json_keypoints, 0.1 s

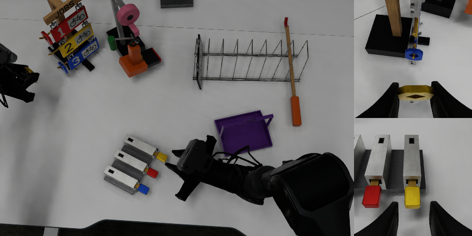R 283 -27 55, 35 77 -54, 91 -41 1, 30. L 447 335 144, 62 -39 -69, -53 -85 -1, 30. Camera 4 -54 954, 40 3 -92, 7 -100 0
{"right": {"points": [240.5, -118.7, 119.5, 260.0, -16.3, 55.0, 305.4, -36.7, 55.5]}, "left": {"points": [373.2, 381.7, 225.8, 434.1, 314.4, 143.5, 460.6, 356.4, 143.7]}}

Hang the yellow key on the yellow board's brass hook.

{"right": {"points": [240.6, -118.7, 119.8, 259.7, -16.1, 55.3, 305.8, -36.8, 55.8]}, "left": {"points": [393.9, 382.5, 225.5, 458.6, 317.6, 147.3, 471.1, 333.2, 147.3]}}
